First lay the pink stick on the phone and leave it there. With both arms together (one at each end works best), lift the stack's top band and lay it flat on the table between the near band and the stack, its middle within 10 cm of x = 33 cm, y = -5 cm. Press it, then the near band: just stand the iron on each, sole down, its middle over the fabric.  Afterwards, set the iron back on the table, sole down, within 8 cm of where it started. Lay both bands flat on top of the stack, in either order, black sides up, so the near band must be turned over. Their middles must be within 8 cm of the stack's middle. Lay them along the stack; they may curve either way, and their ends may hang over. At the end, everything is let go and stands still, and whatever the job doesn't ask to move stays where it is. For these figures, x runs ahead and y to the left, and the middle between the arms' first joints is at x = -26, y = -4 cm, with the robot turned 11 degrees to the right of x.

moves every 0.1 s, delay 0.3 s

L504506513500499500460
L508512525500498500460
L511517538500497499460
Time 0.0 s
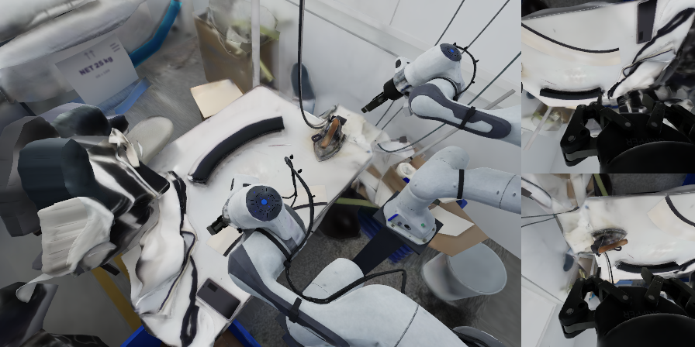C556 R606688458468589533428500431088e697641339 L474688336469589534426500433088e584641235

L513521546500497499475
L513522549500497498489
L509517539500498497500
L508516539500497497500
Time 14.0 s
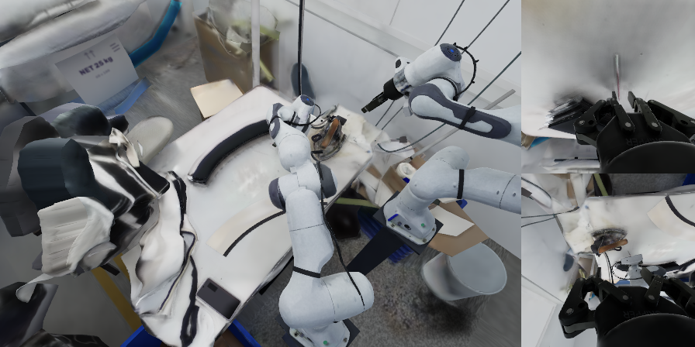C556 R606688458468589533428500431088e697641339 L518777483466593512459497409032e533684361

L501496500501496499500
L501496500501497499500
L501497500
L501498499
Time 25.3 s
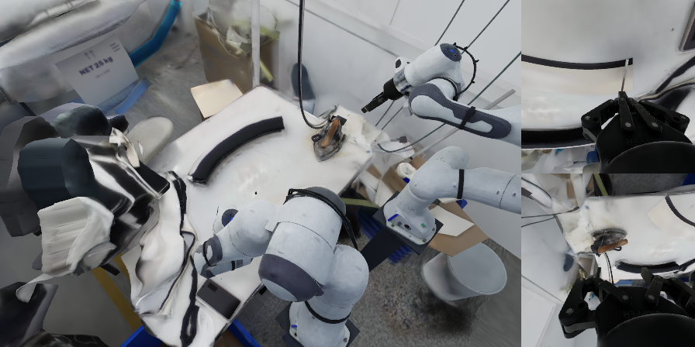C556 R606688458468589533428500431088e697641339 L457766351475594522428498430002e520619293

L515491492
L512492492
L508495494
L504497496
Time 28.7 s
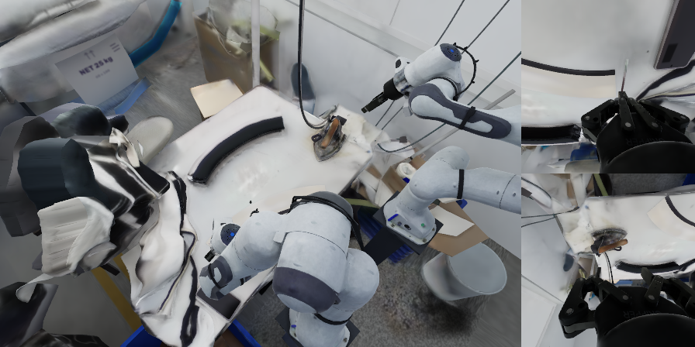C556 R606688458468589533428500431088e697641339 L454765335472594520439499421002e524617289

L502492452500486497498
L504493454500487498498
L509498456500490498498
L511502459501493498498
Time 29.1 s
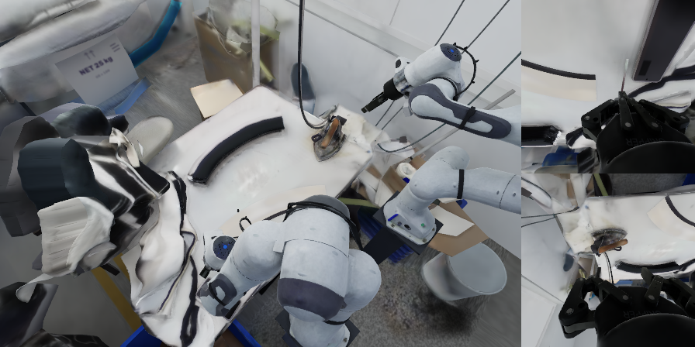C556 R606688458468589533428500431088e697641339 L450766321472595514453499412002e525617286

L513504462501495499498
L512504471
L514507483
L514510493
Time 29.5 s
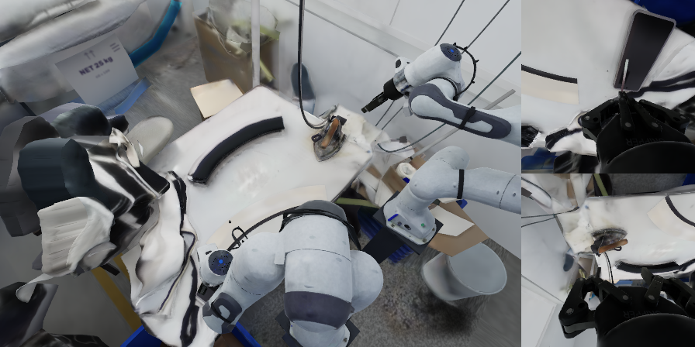C556 R606688458468589533428500431088e697641339 L449767307473596509463499407002e525617283

L514513498
L512512500
L511512501
L511511502
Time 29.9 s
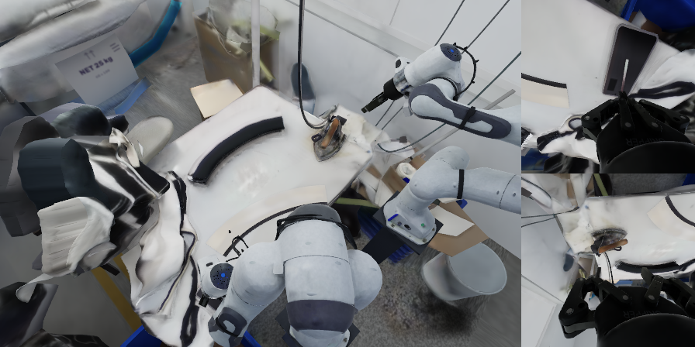C556 R606688458468589533428500431088e697641339 L451769300472596509465499406002e524617281

L511510502
L511509503
L511510503
L511507503
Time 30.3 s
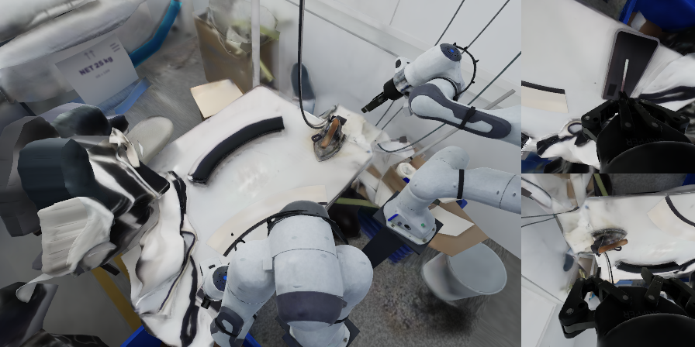C556 R606688458468589533428500431088e697641339 L452773299472596509464499407002e519618284

L510505504
L509502504
L508500504
L508499504
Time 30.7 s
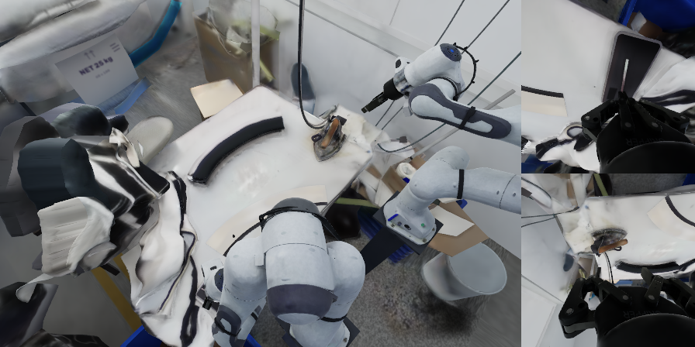C556 R606688458468589533428500431088e697641339 L453775298472596509464498407002e516619286

L508499505
L508499504
L507499504
L504499503
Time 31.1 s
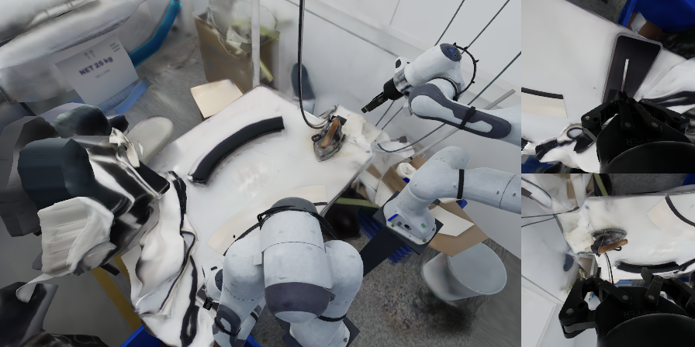C556 R606688458468589533428500431088e697641339 L453776298472596509463498407002e515620287

L502498502
L500498501
L499498500
L499498500
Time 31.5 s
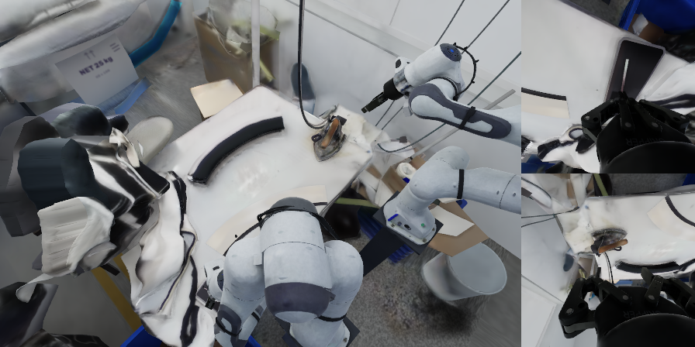C556 R606688458468589533428500431088e697641339 L455776299473596510464500407002e515620287

L499498500
L499498500
L499498500
L499498500
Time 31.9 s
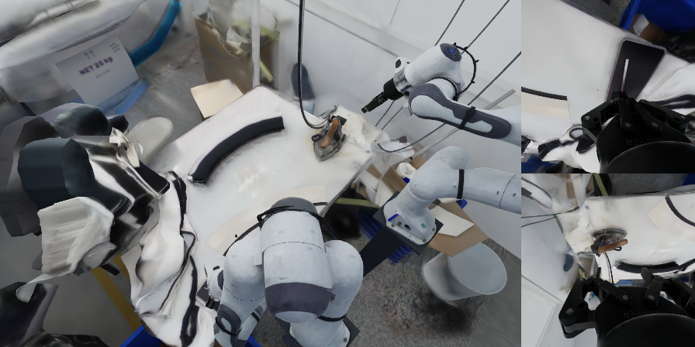C556 R606688458468589533428500431088e697641339 L455776300473596511464500407002e515620286

L499498500
L499498500
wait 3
L501501498
L501501498
L501501498
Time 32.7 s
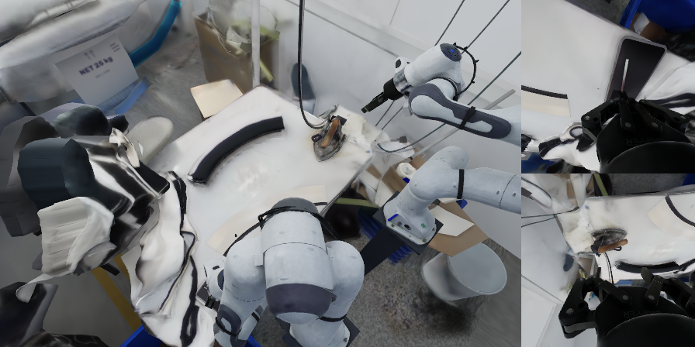C556 R606688458468589533428500431088e697641339 L455775300472595511464500407002e516620286

hold
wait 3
R489507504498503499460 L501501501499501499518
R478513509496505498460 L501500501499500500518
R466520513494508497460 L497491502500500500517
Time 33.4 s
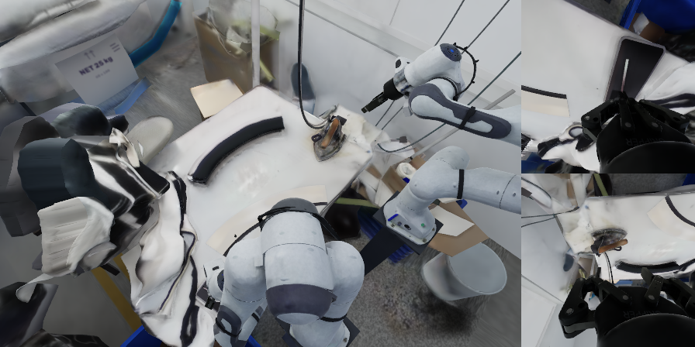C556 R606688458468589533428500431088e697641339 L455775299472596511464500407002e516620286

R457525517492510497465 L494482504500500500505
R451526519491510496482 L491473505
R461519516493508497488 L490475505
R461518516493508498500 L488474516500500500515
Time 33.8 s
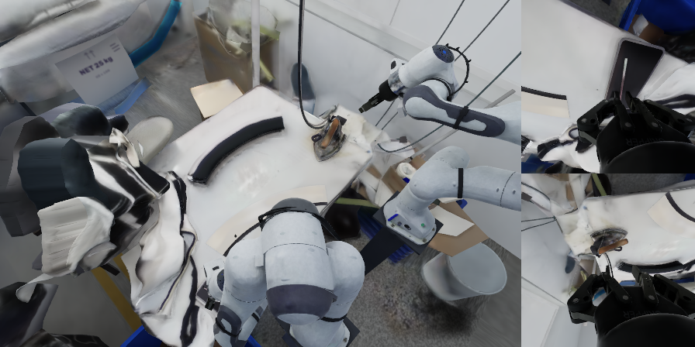C556 R603691459471590533424500434051e694637342 L455775299473596510464500407020e517619285

R460518516492509498500 L488475527500500499515
R456520516492510498500 L488476538499499498514
R465515513494508499500 L488481533
R463517515493508499500 L489485538500497498500
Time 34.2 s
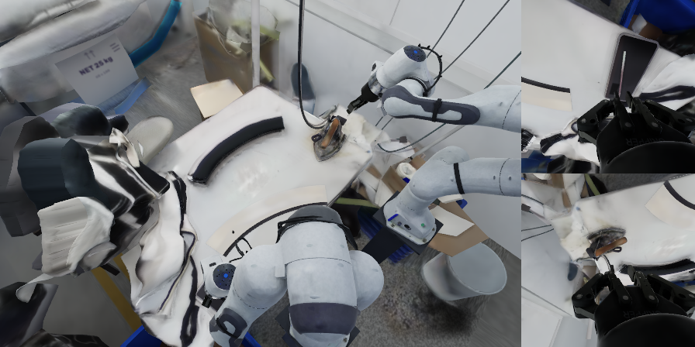C556 R593698463478593530419499441036e683626352 L453769301474596510463499407027e526616280

R462519516493509498500 L490489541500497497500
R459521518492510498500 L490491549500497496500
R465517516494508498500 L491494542500497497500
R464519518494509498500 L491493545499497497500
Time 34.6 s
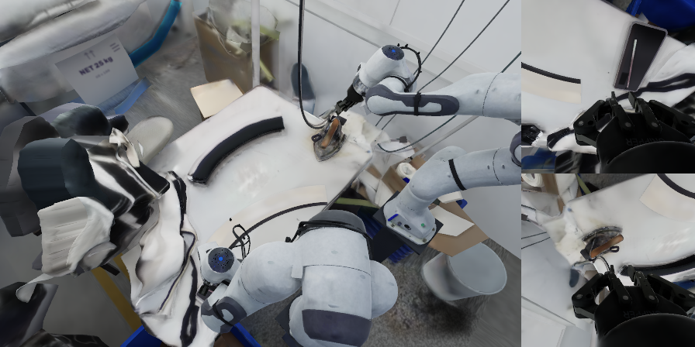C556 R583703466482595526415498448036e673619362 L451763309476597509463499407035e532615277

R463520519493510498500 L491494546499496496500
R460521520493511498500 L490493551499496495500
R468517517494508498500 L491496543499497496500
R467519518494509498500 L490498546499497496500
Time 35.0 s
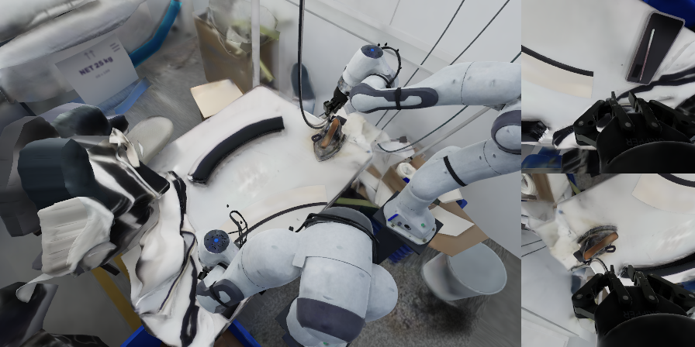C556 R573709469486597521411497455036e663616373 L450760320478597508463500407035e532615279

R466520519493510497500 L490500548498497496500
R463522519493511496500 L489501553498496495500
R471517516494508496500 L490504546498497496500
R470519518494508496500 L489505549498497496500
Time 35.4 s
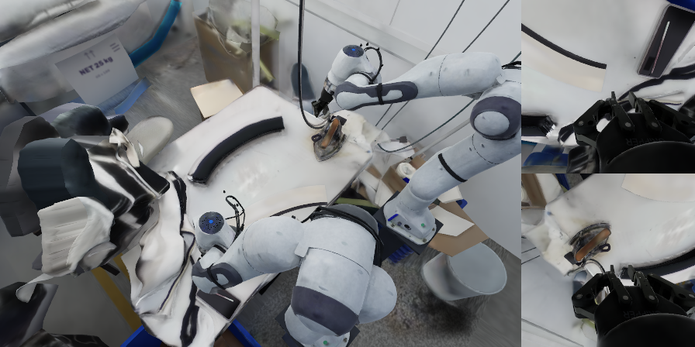C556 R564714473489598517407496462036e653615383 L449756331482598508464501407035e532615281

R470520521494508495500 L490506551497497496500
R467522523494509495500 L490504557497496495500
R473518519495508495500 L491506550498497496500
R472521522496507496500 L491506553498497495500
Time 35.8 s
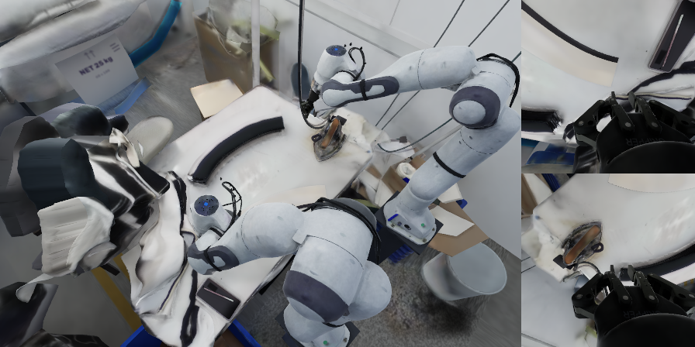C556 R554720476491599511405495470036e644616394 L448753341485599506465501406035e531616286

R472522524496507496500 L492507555498497495500
R470524527496507495500 L492506560498497494500
R476519522497506496500 L493508553499497496500
R475521524497505496500 L493508555499497495500
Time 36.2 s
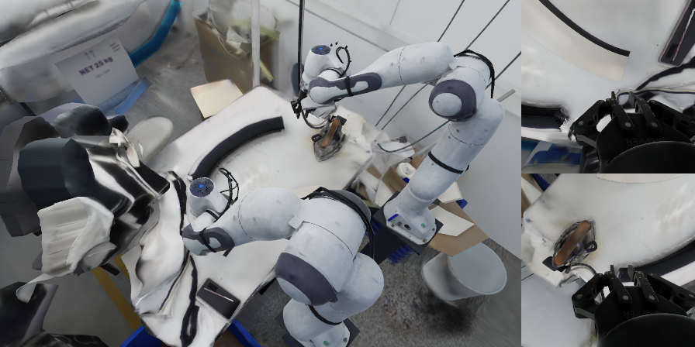C556 R546726481494600506403496478036e635620404 L446750352488599504466500406035e528617291

R475523527497504496500 L494509557498497495500
R475524531497504496500 L494508562498497494500
R480520526498504496500 L496509555499497495500
R481522530499503497500 L495512558499497495500
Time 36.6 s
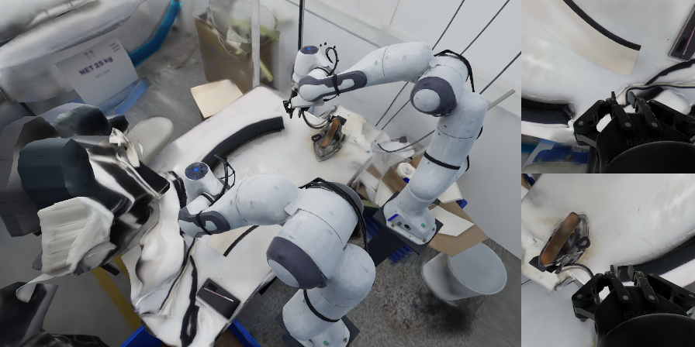C556 R539732487496600503402497483036e628625413 L444747363491600503467500406035e526618298

R483523533500503497500 L494513560499497495500
R482525537500502497500 L492513565499497495500
R486520530500502497500 L494514558499497496500
R486522532500501497500 L493517560500498496500
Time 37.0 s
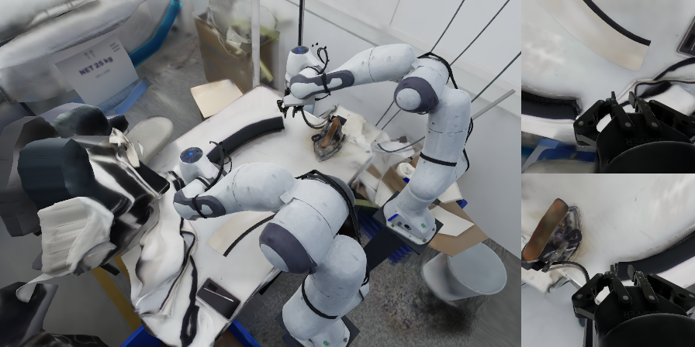C556 R533738494497600500401497486036e621633421 L442745374494600501467499405035e523621304

R486523534501500497500 L492519562500498495500
R486524539501500497500 L490520566500498495500
R489520532501499497500 L493520558500498496500
R492514522501499497500 L491523560500498496500
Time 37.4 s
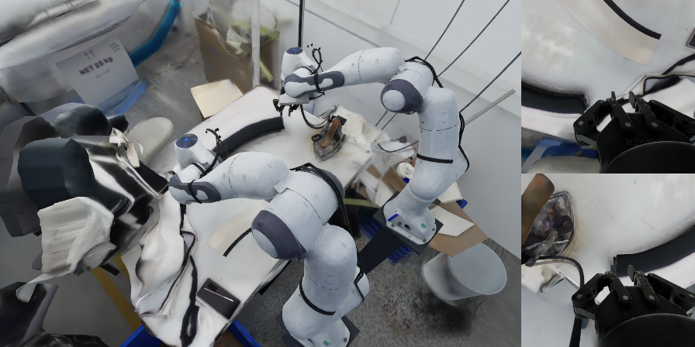C556 R529745503497600499401497488036e616640428 L439743384496600500468499405035e519625311

R495507512501498497500 L490525562500498496500
R498501506501498497500 L488525564500498496500
R500498503501498497500 L491525558501498496500
R501498503501498497500 L492527555501498496500
